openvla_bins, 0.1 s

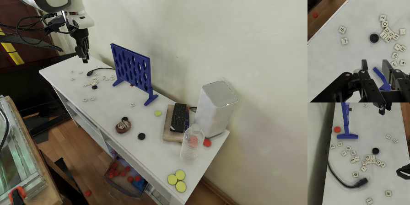R -328 -212 748, -5 69 72, -8 -72 69, 28. Camera 569, -3 -72 -69

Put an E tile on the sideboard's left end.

129 128 140 127 135 132 82
